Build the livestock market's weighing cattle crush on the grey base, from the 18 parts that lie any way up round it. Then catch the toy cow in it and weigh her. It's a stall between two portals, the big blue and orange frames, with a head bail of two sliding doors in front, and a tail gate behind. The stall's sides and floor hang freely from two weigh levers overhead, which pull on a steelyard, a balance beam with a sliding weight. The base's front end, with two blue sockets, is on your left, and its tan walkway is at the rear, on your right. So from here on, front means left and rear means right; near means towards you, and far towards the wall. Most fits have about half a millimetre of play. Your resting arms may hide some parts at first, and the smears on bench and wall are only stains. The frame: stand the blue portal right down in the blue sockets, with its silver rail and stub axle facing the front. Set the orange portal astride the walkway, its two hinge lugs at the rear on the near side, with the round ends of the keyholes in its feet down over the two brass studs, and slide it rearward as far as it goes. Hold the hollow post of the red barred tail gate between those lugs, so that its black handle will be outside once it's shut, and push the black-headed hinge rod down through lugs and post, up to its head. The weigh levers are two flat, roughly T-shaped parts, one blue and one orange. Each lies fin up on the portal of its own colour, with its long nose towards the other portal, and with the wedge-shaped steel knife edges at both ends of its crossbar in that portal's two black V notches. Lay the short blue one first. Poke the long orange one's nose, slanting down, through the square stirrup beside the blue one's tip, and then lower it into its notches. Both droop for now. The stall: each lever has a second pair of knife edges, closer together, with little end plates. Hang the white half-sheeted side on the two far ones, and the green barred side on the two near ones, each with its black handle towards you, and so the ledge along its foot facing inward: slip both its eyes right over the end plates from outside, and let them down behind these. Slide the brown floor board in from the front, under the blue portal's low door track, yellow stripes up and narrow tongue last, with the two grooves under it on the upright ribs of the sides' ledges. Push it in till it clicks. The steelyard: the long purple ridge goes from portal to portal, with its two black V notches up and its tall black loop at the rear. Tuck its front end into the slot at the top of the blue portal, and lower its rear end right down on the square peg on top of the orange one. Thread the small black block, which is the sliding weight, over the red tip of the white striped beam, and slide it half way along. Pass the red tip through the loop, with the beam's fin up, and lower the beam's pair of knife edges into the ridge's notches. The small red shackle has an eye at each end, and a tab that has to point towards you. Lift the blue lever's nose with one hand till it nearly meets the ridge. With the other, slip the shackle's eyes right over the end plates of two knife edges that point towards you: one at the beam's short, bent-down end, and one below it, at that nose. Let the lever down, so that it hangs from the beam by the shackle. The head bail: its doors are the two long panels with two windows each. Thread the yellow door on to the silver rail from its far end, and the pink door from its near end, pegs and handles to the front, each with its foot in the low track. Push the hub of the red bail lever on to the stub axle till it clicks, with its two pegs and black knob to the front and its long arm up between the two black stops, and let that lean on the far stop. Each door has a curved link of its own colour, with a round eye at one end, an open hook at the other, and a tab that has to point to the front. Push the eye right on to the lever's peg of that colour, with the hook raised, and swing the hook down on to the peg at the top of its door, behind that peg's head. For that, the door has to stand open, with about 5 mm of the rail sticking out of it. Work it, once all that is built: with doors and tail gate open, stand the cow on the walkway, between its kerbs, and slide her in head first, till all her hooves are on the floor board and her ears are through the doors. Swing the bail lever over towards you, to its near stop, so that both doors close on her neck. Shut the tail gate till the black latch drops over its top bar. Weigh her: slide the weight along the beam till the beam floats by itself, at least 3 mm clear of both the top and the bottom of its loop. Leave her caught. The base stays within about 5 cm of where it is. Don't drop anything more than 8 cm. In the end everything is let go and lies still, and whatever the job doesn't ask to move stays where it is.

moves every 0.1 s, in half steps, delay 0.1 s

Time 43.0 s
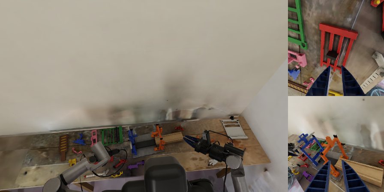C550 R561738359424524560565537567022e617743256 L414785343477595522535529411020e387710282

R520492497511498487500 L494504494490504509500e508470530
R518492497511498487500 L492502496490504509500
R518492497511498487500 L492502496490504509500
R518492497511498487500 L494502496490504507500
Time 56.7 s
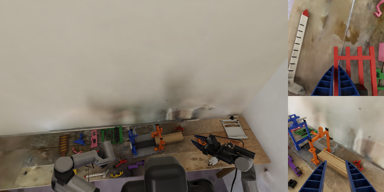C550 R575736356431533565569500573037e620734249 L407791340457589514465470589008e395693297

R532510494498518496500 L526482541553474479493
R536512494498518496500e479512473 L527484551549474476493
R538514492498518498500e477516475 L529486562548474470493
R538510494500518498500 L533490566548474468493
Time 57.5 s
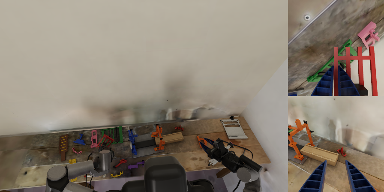C550 R591742354451536580585498553037e613736237 L420785363479576561416453529008e389697288

R539514490500516500500 L546488534530482453493e491528486
R541516490500516500500 L543486528524482455493e491530484
R541518490498516498500 L535484522520484457493
R541516490498516498500 L533484518518488459493
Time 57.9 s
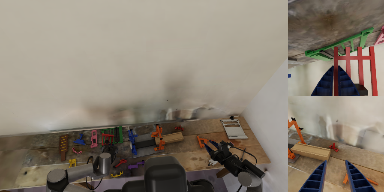C550 R599745352461537584590498543037e609737233 L429783370493566574402482507008e388701286

R539516488498514500500 L521486511511490471493
R539518488500514500500 L516488509507492480493
R541520488500516500500 L514488509507494482493
R539520488498516502500 L516490507507496484493
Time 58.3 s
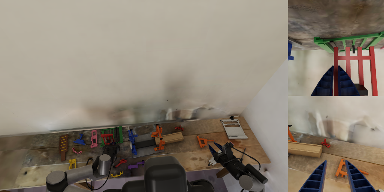C550 R607748350471538588594497533037e605738229 L433780372501561579400503498008e387703284

R539520486498514502500 L512490505505498486493
R539520486498514500500 L512490505505498484493
R539520486498516500500 L508490504505496486493
R537520486500514502500 L508492504505496486493
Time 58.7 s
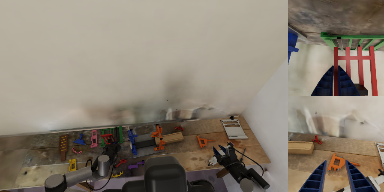C550 R615752347480539590597498522037e601739226 L436779372505559581401514496008e386706280

R537522486500514502500 L512490505505496486493
R537524486498516500500 L510490504503496484493
R535524484498516500500 L512488505503496482493
R533522484498514502500 L508484504505496482493
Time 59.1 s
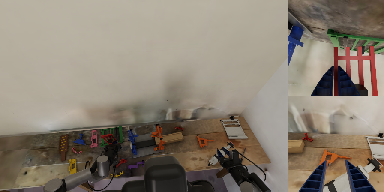C550 R623757344490539591599498512037e598740224 L438777373509557582404525493008e385711276

R535524484498514502500 L510486504503496480493
R535524484498514502500 L510486502503494478493
R535526484498516502500 L510482504503494476493
R535526484498516502500 L510482502501494474493
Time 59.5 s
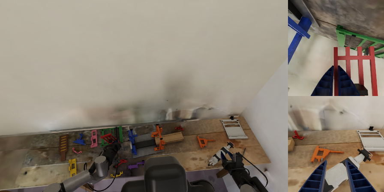C550 R630761341499541591600499501037e594741223 L440775373514553583409540490008e385714272

R533526484498514502500 L510478501500492470493
R533526484498514502500 L510474501500490464493e500520466
R531526482498516502500 L512466497498490452493e500522454
R531526482498516502500 L510460493495486440493
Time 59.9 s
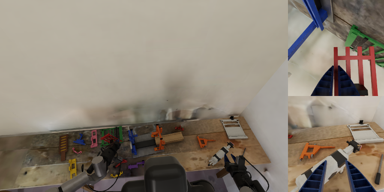C550 R637766338509542590600500491037e592742222 L443771373523549584424562484008e385715267

R531528484498514502500 L503458488489486439493
R531528484498516502500 L501458484487486441493
R529528483498516502500e495492490 L495460480485486443493e502490454
R527528485500514502500e499488490 L497458476481488441493e502484456
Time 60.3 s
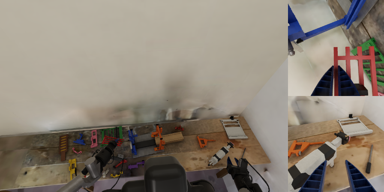C550 R644772334519543588598500479037e589743221 L444762370536544583461587470008e384713259

R529532483496516502500 L493458476479486443493
R529532483496516502500 L489460475479486447493
R527530487498516502500 L493470476480490457493
R529530487498516502500 L493478478484492465493
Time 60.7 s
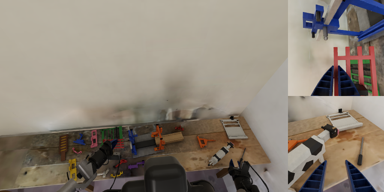C550 R651778331529545584595501468037e588742220 L444754364546539580503589454008e385706252

R524526491498514502500e502500500 L493482482485492471493
R522526491498514502500e504498500 L493486486487494477493
R518526493496512500500 L497486486487496479493
R518522495498512502500 L495488486487494479493
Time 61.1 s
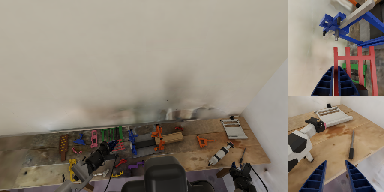C550 R656784329538547580590501457037e587744221 L443750360551537578525580446008e386696250

R516520499500512504500 L495488484487494477493
R516518499498512502500e504506508 L497486484485494475493
R516516501498510502500e506502506 L493484482479492471493
R512518501498508500500 L489480477476490465493
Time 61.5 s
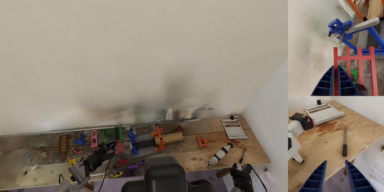C550 R660788328544549575586501449037e586747224 L443747357554536576543566438008e388688249

R514518501498510500500 L483480477472488459493
R514516503498510502500e503512512 L479480477468486454493
R514512505498510502500e509506512 L473480479466486454493
R514514507498510502500 L471480483464486454493
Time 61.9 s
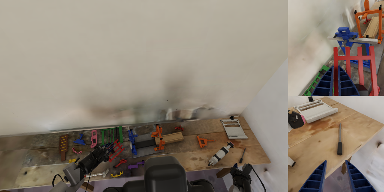C550 R664791327549551571582501442037e586750227 L440742352559534573566531432008e391680247

R512514509498508502500 L461478480472488465493
R512512507498508502500 L453472476479490475493
R510510506498508502500 L449470475491494490493
R508508506500506502500e512500507 L453470480
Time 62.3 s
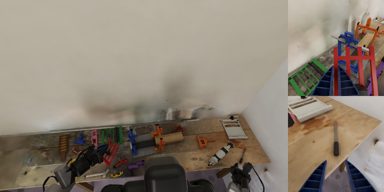C550 R666794328553553566578500437037e587753230 L433737347562532572576499435008e394675245

R504502504e512492497 L472482491
L490494498
hold
hold
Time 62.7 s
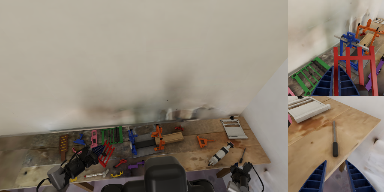C550 R667795329554553565577501436037e589752230 L428735345561533572576499435008e396673242

hold
R492486506500490500500
R483470511502480502500
R461448516502466502500
R439434521502456502500
R423428522502456500500e564366457
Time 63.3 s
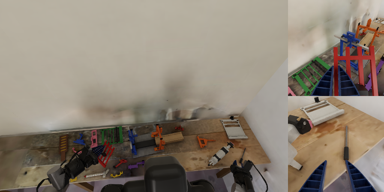C550 R660787333539552576587505451037e596741225 L428734345561533572576500435008e396672242

R413430522502458500500e554368471
R401438521500458500500
R403438523500462500500
R401434527504464498500
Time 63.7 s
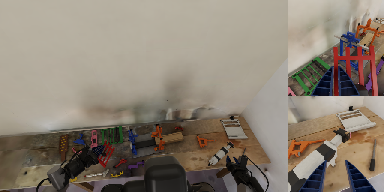C550 R641772338514551585598507480037e605719219 L428734345561533572576500435008e396672242

R398434529506464498500
R394436529506464498500
R394436529506464498500
R392436533508462498500
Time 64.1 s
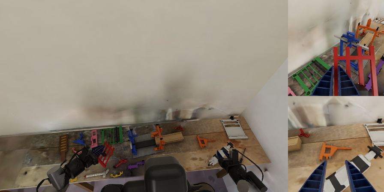C550 R620760344491548587600507506037e607716220 L428734345561533572576500435008e396672242

R394436535510460499500
R394438537510458499500
R394438537510456499500
R388442532510456499500
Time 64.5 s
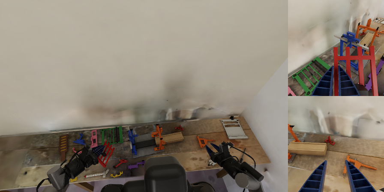C550 R598747350466543584593505535037e613718226 L428734345561533572576500435008e396672242

R387446526512456501500
R393454519512452503500e538532576
R405462515512452505500
R439470515512462505500
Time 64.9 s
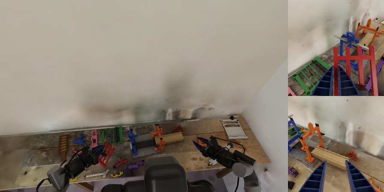C550 R576738355439537571576502564037e621721239 L428734345561533572576500435008e396672242

R465482510510472504500
R488492507504488502500e502528532
R498496504e497520514
R500496500
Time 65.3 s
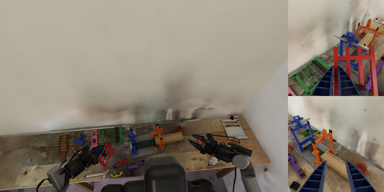C550 R569735356428533561565500576037e624726249 L428734345561533572576500435008e396672242

hold
hold
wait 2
R518506499500504500500
R538512496500508498500
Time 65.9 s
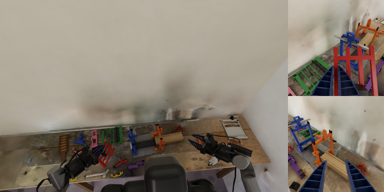C550 R570735356428532562565500576037e623727248 L428734345561533572576500435008e396672242

R575524492498528494500
R599532489498546492500e452526423
R609538479496550494500e440532421
R611538476498548496500
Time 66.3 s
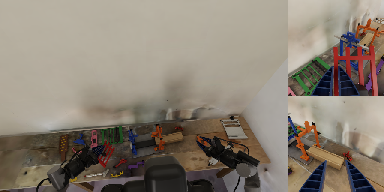C550 R586740355446536576581498559037e617730238 L428734345561533572576500435008e396672242

R616546472498546498500
R612550466496544500500
R612554462496542500500
R610558459496542500500
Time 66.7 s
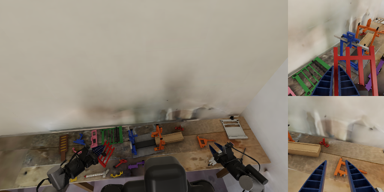C550 R610750349474538589596496529037e605734226 L428734345561533572576500435008e396672242

R606564457496542504500
R600566455496542504500e449526481
R598572453496544504500e451526486
R592572455496544506500
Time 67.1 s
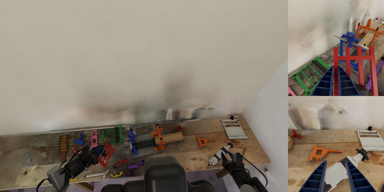C550 R633763340503541591600497499037e595737221 L428734345561533572576500435008e396672242

R587580452494544508500
R584584454494546506500
R574580466494544506500
R563572475494540508500e489532519
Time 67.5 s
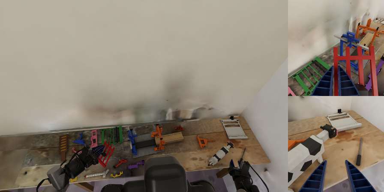C550 R652779330531546583594499465037e588743221 L428734345561533572576500435008e396672242

R553558491494534506500e495538530
R544552500494530504500
R535542512496528506500
R531534518496524506500e504540548
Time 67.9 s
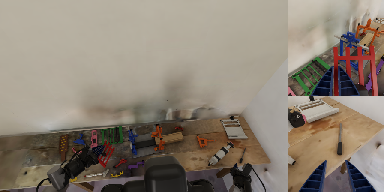C550 R664792327550552570582499442037e586751227 L428734345561533572576500435008e396672242

R517514515500512502500e511514523
R502504508
hold
hold
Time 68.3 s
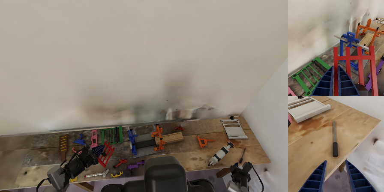C550 R667795329554553565577500436037e586755233 L428734345561533572576500435008e396672242

hold
R509508514
R521516527498498502500
R522520533e543494522
R522520531e539494522
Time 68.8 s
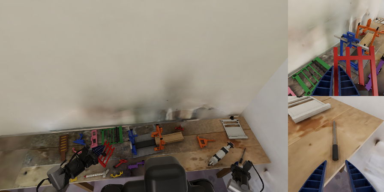C550 R670797332554554565577500436037e589756235 L428734345561533572576500435008e396672242

R515520523
R511512517
R506506508
R502502504
